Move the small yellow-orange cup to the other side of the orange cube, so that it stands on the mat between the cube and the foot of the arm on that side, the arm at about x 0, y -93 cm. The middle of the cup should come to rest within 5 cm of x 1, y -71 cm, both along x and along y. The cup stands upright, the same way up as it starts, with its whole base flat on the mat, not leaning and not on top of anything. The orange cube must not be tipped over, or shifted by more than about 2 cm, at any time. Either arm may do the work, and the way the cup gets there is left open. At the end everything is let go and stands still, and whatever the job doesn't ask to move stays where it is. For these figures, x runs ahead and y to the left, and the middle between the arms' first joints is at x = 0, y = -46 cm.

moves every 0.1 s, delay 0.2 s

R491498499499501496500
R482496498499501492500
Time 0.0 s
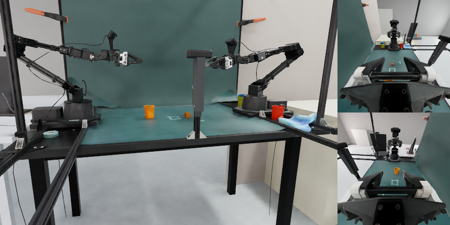C512 R546499542404512475474496596066 L466494521597507523523499403065

R470493497498502488494
R463490496498503486494
R460491497497504485493
R459492497497504485500
R458495498496505485495
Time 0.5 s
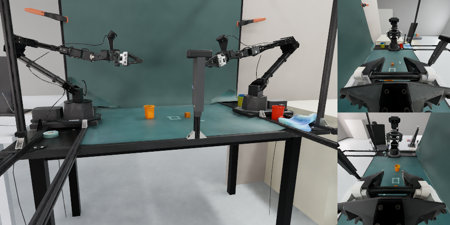C512 R535499540408530477476502597059 L466494521597507523523499403065

R458497498496505485500
R459499499497505485495
R460500499497505486500
R461502499497506486494
R461503499497506487500
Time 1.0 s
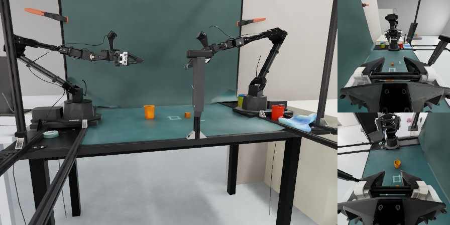C512 R518503538418553481484511598052 L466494521597507523523499403065

R463506500498506487494
R463507500498506487500
R465509501498507487495
R466510502498507488500
R468512502498507488494
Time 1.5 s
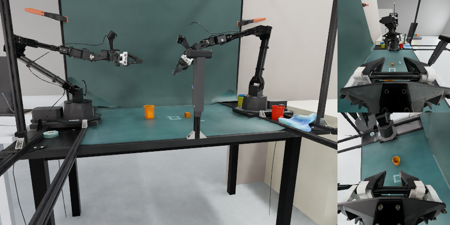C512 R502512537432572486497516599043 L466494521597507523523499403065

R468512503498507488500
R470514503498507488500
R472515503498507489500
R474516503499507489500
R476516504499507489500
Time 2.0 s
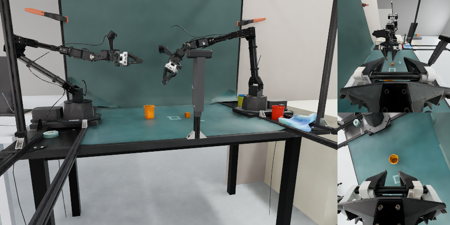C512 R490526537450586490510517598038 L466494521597507523523499403065

R480515504499507490500
R483510504499506492500
R485505503499505495500
R490495503500504499500
R491492503500503500500
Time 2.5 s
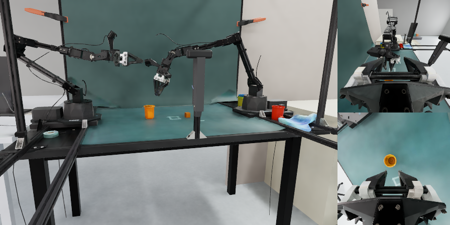C512 R483540538468594494522514597038 L466494521597507523523499403065

R492491503500503500500
R492492502499503499500
R492490503499503500500
R493488504500503501500
R494488503500503502500
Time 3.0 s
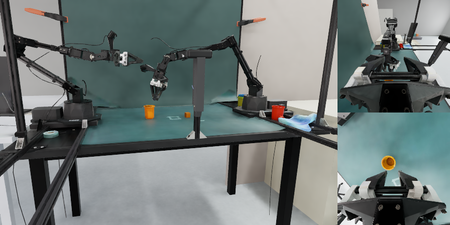C512 R481545538474596495526512596038 L466494521597507523523499403065

R494488502500502502500
R493488502500502501500
R494485502
R494483502499502503500
R495480502499501504500
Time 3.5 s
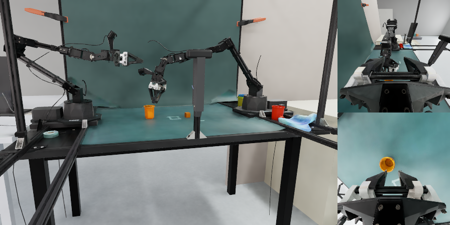C512 R481548539478598496528511595038 L466494521597507523523499403065

R495479503500501504500
R495480502500501504500
R495479502500501505500
R496482502499501504500
R497484502499501503500
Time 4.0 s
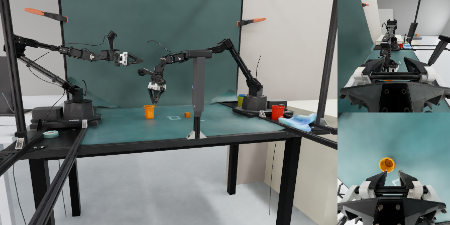C512 R480548539478597496529511595038 L466494521597507523523499403065

R498487501
R499492499
R500495499
R500498499
hold
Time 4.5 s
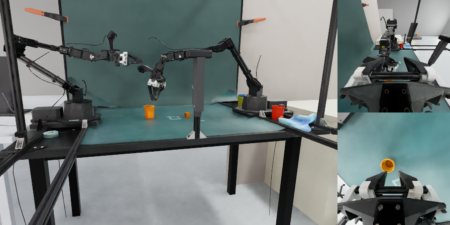C512 R479544539475597495529512595038 L466494521597507523523499403065

hold
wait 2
R497511501
R493518502
R492524502
R494529503
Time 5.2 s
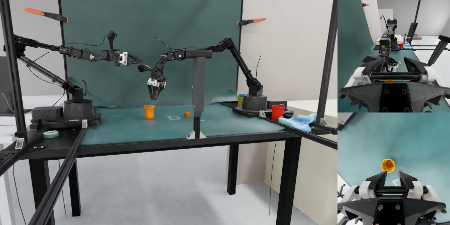C512 R478544539474596495529513595038 L466494521597507523523499403065

R496528502
R497525501
R497522500
R498521500
R498520500
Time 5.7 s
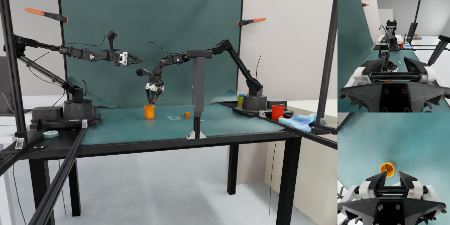C512 R476550540474596495530513594038 L466494521597507523523499403065

R499517500
R500516500
R500517500
R500517500
R500514500
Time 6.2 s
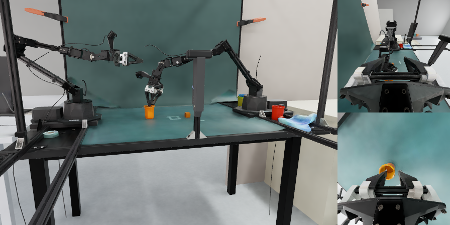C512 R475553540474596495530513594038 L466494521597507523523499403065

R501513500
R501513500
R501513500
R501513500
R501510500501500499462
R501506500501500500462
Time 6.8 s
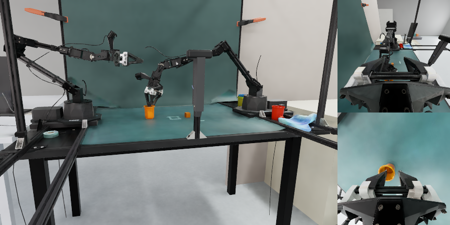C512 R475555540475597495530513595038 L466494521597507523523499403065

R501503501500500500478
R502503500
R502503501
R502503501
R502503501
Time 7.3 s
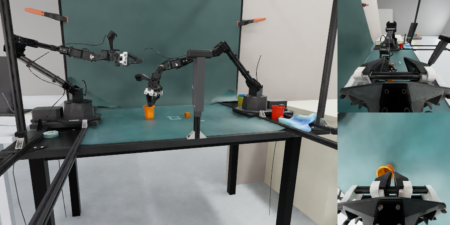C512 R475556540474596495530513594004 L466494521597507523523499403065

R502503500
R502502500
R502502500
R502502500
R502502500
R502502500
R502502500
R503487501
R505473501
R515458502
R520442503
R514452502500500503497
R507471501
R502487500
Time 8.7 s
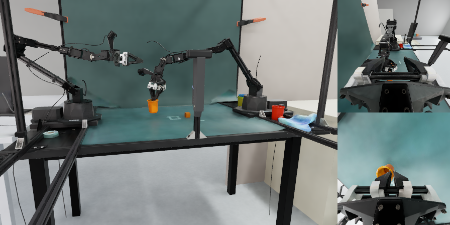C512 R480546541477597496531512594004 L466494521597507523523499403065

R500490500
R500489499
R499489499
R500491499
R500494499
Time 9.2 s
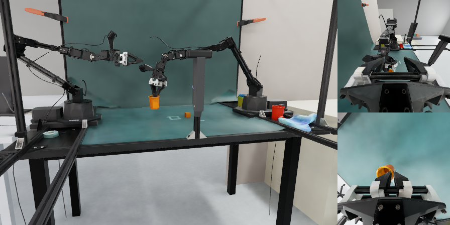C512 R481542541476597496531512594004 L466494521597507523523499403065

R500496499
R500498499
hold
hold
hold
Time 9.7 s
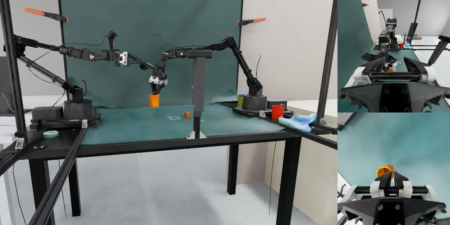C512 R481541541475597496530512594004 L466494521597507523523499403065

R508500500
R517500502
R528499504
R534499505
R537500506
R537501506500501500497
R538503507
